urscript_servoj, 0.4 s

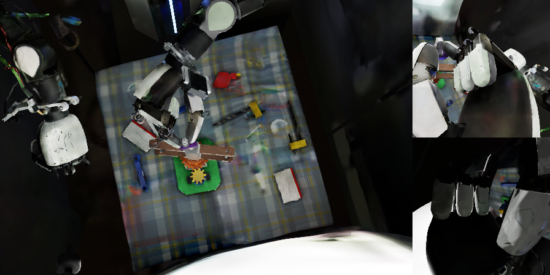R joints -14 -38 45 -57 -34 -27, 424 -334 130, -8 -1 -100, -98 -16 8, 36, tips 38 106 73, 40 45 78, 22 77 8, 37 76 -6, 51 75 -20. L joints 3 -79 49 56 24 93, 497 -56 265, 71 12 -69, 17 -99 0, 9, tips 45 -86 65, 42 -49 67, 27 -70 9, 41 -69 -5, 55 -66 -17. Camera 666 -52 1104, -19 5 -98, 23 97 0
servoj([-0.2466, -0.6623, 0.7820, -0.9988, -0.5900, -0.4625]) # right
rq_move(159) # right
set_thumb([0.038, 0.106, 0.073]) # right
set_index([0.040, 0.045, 0.078]) # right
set_middle([0.022, 0.077, 0.008]) # right
set_ring([0.037, 0.076, -0.006]) # right
set_little([0.051, 0.075, -0.020]) # right
servoj([0.0493, -1.3744, 0.8559, 0.9815, 0.4207, 1.6256]) # left
rq_move(232) # left
set_thumb([0.045, -0.086, 0.065]) # left
set_index([0.042, -0.049, 0.067]) # left
set_middle([0.027, -0.070, 0.009]) # left
set_ring([0.041, -0.069, -0.005]) # left
set_little([0.055, -0.066, -0.017]) # left

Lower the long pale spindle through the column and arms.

rq_move(141) # right
set_index([0.040, 0.046, 0.078]) # right
servoj([0.0839, -1.3702, 0.8580, 1.0404, 0.3947, 1.5788]) # left
rq_move(255) # left
